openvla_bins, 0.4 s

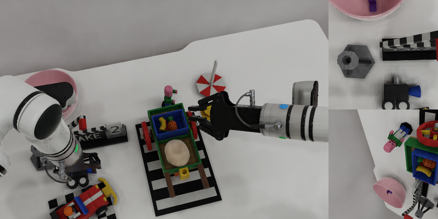R 61 8 659, -84 -7 55, 4 98 19, 14. L -178 129 725, -2 40 92, 98 -16 9, 46. Camera 804, 0 -46 -89

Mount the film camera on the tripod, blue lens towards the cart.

128 128 128 128 128 128 56 118 136 127 121 130 127 198
